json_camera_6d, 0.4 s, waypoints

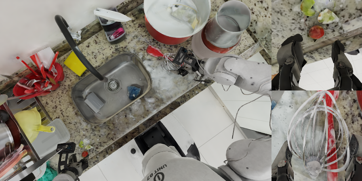R 202 -140 706, -60 -26 76, 45 -89 5, 91. L -263 329 672, -2 -6 100, 99 -16 1, 46. Camera 937, 0 -6 -100
{"right": {"position": [0.202, -0.140, 0.706], "rotation": [-0.659, -0.374, -0.652, 0.452, -0.890, 0.054], "gripper": 0.091}, "left": {"position": [-0.263, 0.329, 0.672], "rotation": [-0.157, -0.986, -0.062, 0.987, -0.158, 0.013], "gripper": 0.046}}

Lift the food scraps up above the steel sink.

{"right": {"position": [0.202, -0.142, 0.696], "rotation": [-0.660, -0.380, -0.649, 0.457, -0.888, 0.055], "gripper": 0.084}, "left": {"position": [-0.263, 0.329, 0.672], "rotation": [-0.157, -0.986, -0.062, 0.987, -0.158, 0.013], "gripper": 0.045}}
